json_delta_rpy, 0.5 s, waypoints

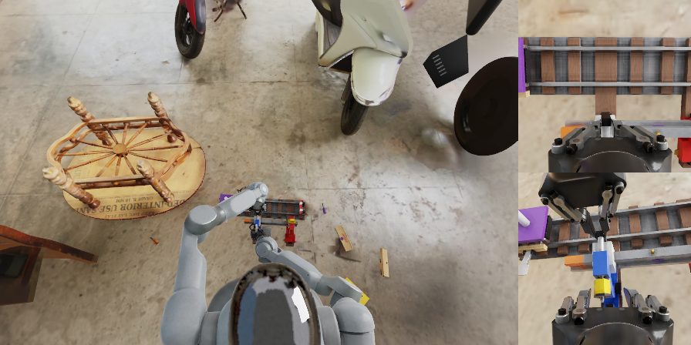R 439 37 122, 50 14 -86, -5 -98 -19, 48. L 534 41 126, -1 2 -100, -4 -100 -1, 14. Camera 46 17 1541, 47 1 -88, 0 -100 -1

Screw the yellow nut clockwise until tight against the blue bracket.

{"right": {"position": {"x": -1.1, "y": 8.9, "z": 1.2}, "rotation": {"roll": -21.2, "pitch": 0.9, "yaw": 0.4}, "grip": 0.45}, "left": {"position": {"x": -0.2, "y": 0.1, "z": 0.2}, "rotation": {"roll": 0.1, "pitch": 0.0, "yaw": 0.0}, "grip": 0.00}}
